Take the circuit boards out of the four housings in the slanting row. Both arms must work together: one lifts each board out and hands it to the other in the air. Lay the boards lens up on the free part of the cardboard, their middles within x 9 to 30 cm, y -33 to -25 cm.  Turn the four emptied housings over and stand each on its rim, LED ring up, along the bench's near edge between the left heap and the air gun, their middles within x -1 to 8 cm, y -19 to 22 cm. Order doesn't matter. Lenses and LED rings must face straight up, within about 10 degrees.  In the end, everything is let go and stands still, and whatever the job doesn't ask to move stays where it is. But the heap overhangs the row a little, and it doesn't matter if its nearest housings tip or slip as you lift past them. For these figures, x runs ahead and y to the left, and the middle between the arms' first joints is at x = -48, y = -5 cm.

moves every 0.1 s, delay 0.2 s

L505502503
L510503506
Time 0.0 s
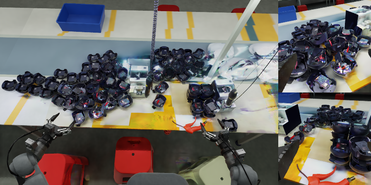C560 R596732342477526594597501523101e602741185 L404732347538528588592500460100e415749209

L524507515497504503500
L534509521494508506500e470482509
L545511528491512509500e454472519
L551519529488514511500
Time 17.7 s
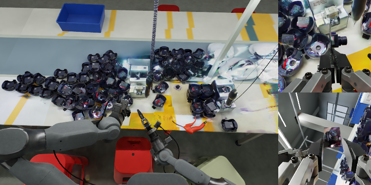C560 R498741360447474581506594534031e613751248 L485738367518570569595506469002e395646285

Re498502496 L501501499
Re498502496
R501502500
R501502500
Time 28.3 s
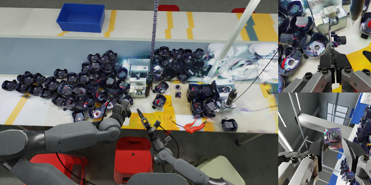C560 R498740361447474581506594534031e612752248 L485738366518570569595505470001e392652285

hold
hold
hold
hold
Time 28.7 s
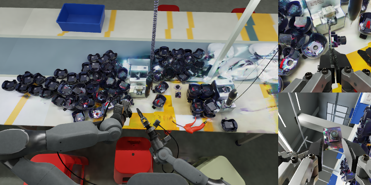C560 R498740361447474581506594534031e610753247 L486738366518570569595505469001e392652286

R496501505
R492500510501499501500
R489497515
R489497518
R490495516
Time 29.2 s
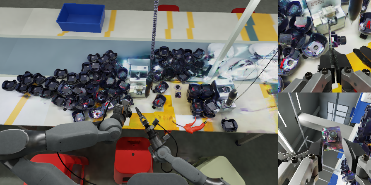C560 R496741364447474580505594534031e608754249 L486738366518570569595505469001e392653286

R493496512
R496497507500500500475e493503502
R498498504500500500475e495503499
R499499501500500500483
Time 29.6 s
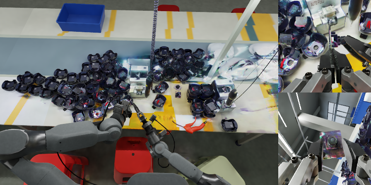C560 R492739369446473580505594534027e604755253 L486738366518570569595505469001e392653286

R499500500500500500492
R500500500500500500492
R500500500500500500492
L500500500500500500516
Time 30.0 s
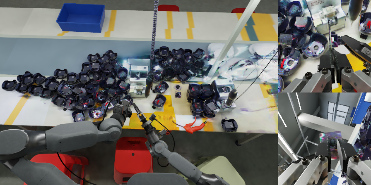C560 R492739370446473580505594534014e603756253 L486738366518570569595506470002e392653286

L500500499500500500516
R502503503 L499497497500500500512
R505506505 L498495496
R522509503498500497490 L491490491
R537510500497501493490 L484487485500499500500
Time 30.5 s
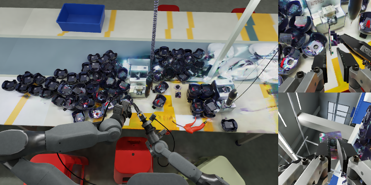C560 R492740370446474580505594534014e604755252 L486738365518570569595505469016e391653284

R549506494494502485490 L469492484498494501500
R549500487491502479490 L458498484497489502500
R550491484492502477490e554455481 L452504489496486503500
R546489483492501478490e546454482 L451510492496486504500e486519481
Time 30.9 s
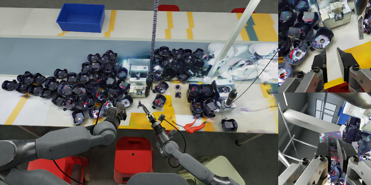C560 R509747370445491583522594525014e618746248 L476735360513572568597506475016e385654276

R549492490492502478490 L449513496496485504537e488521485
R550493497492502477490 L451516496495485503537
R549494508491502476490 L450517499495484503526
R548494516491502476490 L449520500495484504509
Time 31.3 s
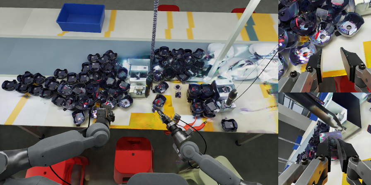C560 R531748366450522584554583510014e637727243 L456739356495576565599511495036e380660268

R546494525493502477490e504486515 L449522500495484504500
R545497531492502477490e496500523 L449524500495484504500e497512499
R543504537491503477490 L450526501495483504500e499511504
R540505540492503477490 L453528503495483503500
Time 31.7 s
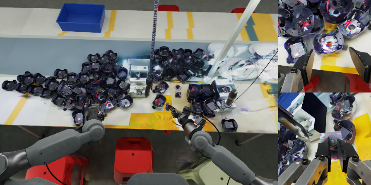C560 R551750372466551579581559497014e642716248 L435746356477579557597517517053e379663266

R534518537492503477490 L456530505495485504500
R530526535492503477490 L457534504495485504500
R521537528490503478490 L466533504496488503500
R516540526491503479490 L473530505497491503500
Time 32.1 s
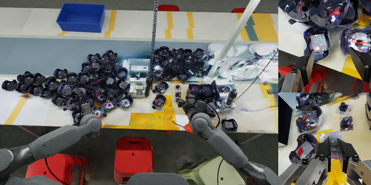C560 R567756386490569572596526488014e636720263 L417757358462581544590523537053e380666270

R508537518494502487490 L483524504498495502500
R505532512497501494490e493495516 L490519503
R504520507498500497490e501488509 L494511502
R503510504 L496507501
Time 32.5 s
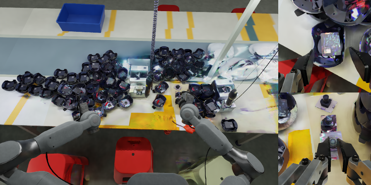C560 R572771395510576564599502483014e627723277 L408768360455581537585526545053e382667275

R502502502 L498503501
Le502495502
hold
hold
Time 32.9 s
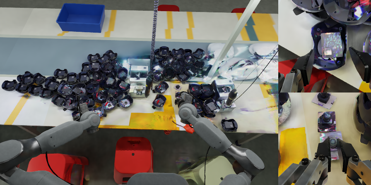C560 R573775396511577563599499483014e627721279 L407770360455581537585527546053e382667276

hold
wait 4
R500505501 L499505503499500499500
R500510501 L497510505499499499500
R501514500 L493515506
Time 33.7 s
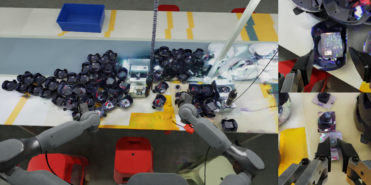C560 R573775396511577563599499484014e627721279 L407770360455581537585527545053e383667277

R500515499 L492518506498499500500
R500512499e502493503 L491516505
R500509499e503491503 L492513504
R502504501501501500519 L494510502
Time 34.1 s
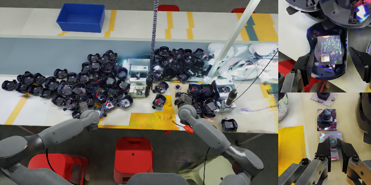C560 R573780396511576564599500484014e627722279 L405776363455582535585526546053e384667280

R501502500501501500519 L496507500
R501503499499500500515 L498504500
R501502499e501496502 L499502499
hold
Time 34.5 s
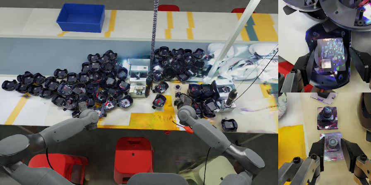C560 R573781397511576564599500483030e627720280 L403779364455582535584527546053e385668281

hold
hold
hold
hold
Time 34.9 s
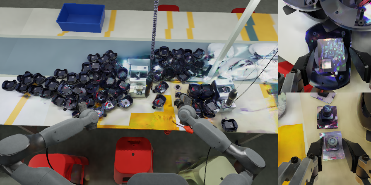C560 R573781396511576564599500483031e628719280 L403779364455582534584527546053e385668281

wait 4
R500496499 L500501499500500500475
R499492498 L500501499500500500475
R498478494501500501500 L500500499500500499483
R498467491501500502500 L500500500500500499489
R497458486501499511500 L500496502500500500489
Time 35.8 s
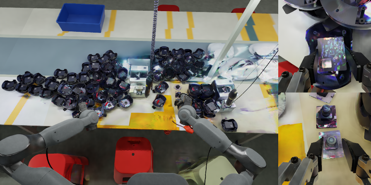C560 R573780395511577563598500482031e629718279 L402779364455582535585527546040e385669281

R495455481502499519500 L501491504500500500489
R501456477502500521500 L502472508
R496461473501500523500 L502455512502500498490
R490465472502500523500 L512448511505503488490
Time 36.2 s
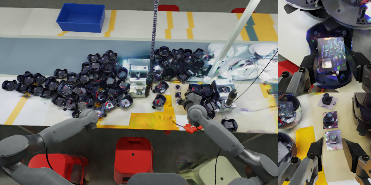C560 R572764388496577564597520483031e637712271 L402777364455583533585528546040e384668279

R482469470502500523500 L520449506507505478490
R471478469501500523500 L534458504508505474490
R467482472501500522500 L544468504508506474490
R461489472500499522500 L551477502508507474490e490520466
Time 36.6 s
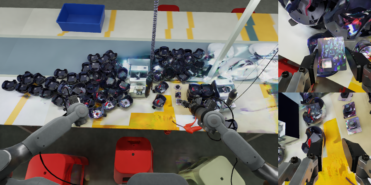C560 R566750377469569565583553483031e646703255 L409760366475589539590506542040e378667265

R461492474500499522500 L549480501508506474490e492520470
R459495475500499523500 L550484499506506474490
R459497476500500523500 L549486499506506474490
R457500476500499522500 L549487499506506474490
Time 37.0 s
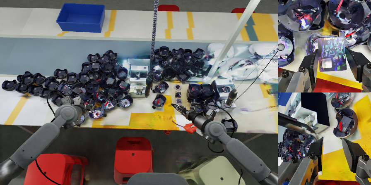C560 R550743367448554566560578484031e648700246 L430751366515586549589467532040e374674251

R456502476499499522500 L549490498506506475490
R455501479499499523500e490534496 L549492498506506475490
R454500481500499524500e485543497 L548493497505506475490
R455499487500500524500 L546495497505506475490
